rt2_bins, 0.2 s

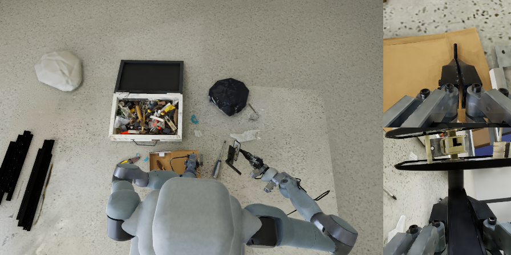R 344 -286 226, 65 71 -26, 31 6 95, 22. L 346 3 13, 62 -5 -78, -8 -100 0, 2. Camera 60 12 1502, 31 1 -95, 6 -100 1

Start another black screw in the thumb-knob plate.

0 128 128 128 128 128 128 255 129 129 129 128 128 127 255
